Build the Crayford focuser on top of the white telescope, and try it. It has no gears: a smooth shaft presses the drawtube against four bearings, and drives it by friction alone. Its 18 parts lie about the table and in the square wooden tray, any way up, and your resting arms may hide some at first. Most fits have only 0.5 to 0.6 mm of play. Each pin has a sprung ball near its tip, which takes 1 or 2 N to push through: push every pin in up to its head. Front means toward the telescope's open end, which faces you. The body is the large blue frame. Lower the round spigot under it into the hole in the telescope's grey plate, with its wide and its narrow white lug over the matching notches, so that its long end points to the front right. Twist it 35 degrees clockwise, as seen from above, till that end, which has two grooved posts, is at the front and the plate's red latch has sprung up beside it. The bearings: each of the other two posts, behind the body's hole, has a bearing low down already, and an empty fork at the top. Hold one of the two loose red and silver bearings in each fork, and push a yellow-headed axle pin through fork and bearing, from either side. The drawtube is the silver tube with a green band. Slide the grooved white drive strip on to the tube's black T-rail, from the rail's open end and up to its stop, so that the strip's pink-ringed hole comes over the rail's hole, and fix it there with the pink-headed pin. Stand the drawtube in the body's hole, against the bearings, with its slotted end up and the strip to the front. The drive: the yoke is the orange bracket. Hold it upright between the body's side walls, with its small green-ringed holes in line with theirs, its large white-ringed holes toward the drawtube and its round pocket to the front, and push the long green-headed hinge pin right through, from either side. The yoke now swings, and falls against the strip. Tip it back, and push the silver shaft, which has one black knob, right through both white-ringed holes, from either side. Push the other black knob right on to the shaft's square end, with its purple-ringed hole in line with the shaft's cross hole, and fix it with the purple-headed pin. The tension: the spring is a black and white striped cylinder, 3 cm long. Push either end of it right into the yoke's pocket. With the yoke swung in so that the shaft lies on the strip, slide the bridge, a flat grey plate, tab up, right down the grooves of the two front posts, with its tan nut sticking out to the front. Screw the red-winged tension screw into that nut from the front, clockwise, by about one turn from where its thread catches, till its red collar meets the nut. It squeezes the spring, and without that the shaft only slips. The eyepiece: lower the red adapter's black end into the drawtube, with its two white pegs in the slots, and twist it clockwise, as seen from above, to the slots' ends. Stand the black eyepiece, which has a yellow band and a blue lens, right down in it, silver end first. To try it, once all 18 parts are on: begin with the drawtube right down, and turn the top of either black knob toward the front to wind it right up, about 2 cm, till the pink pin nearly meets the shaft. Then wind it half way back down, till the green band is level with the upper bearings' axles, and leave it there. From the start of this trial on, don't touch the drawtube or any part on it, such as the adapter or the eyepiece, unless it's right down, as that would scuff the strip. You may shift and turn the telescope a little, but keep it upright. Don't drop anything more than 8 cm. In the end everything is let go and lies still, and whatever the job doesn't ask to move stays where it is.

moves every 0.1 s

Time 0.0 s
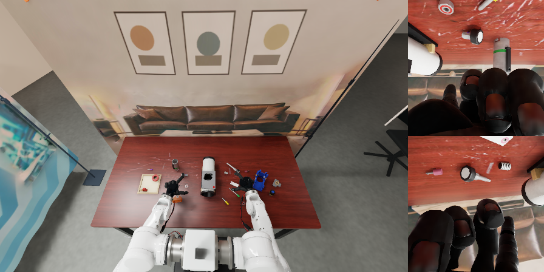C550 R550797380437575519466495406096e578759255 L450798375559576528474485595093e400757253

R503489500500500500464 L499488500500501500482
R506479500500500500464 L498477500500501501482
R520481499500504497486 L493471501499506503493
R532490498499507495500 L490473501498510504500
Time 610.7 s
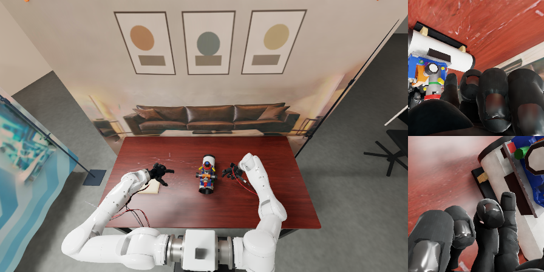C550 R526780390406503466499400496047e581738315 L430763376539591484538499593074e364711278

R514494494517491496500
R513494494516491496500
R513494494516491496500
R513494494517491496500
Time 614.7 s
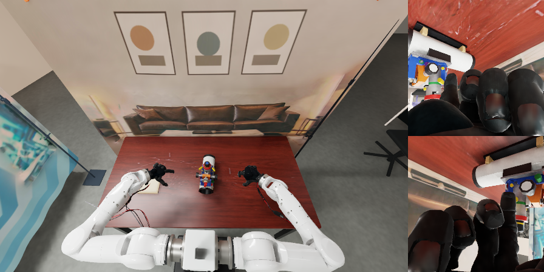C550 R554762372459590488531501405047e614715269 L430763376539591484538499593074e364711278

hold
hold
hold
hold
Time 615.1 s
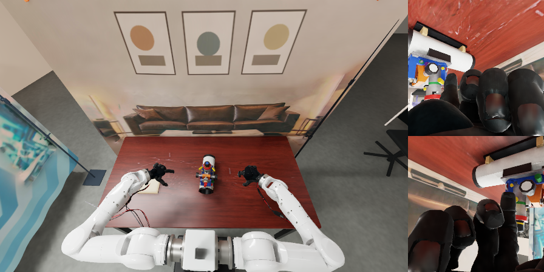C550 R554762372459590488531501405047e614715269 L430763376539591484538499593074e364711278

done
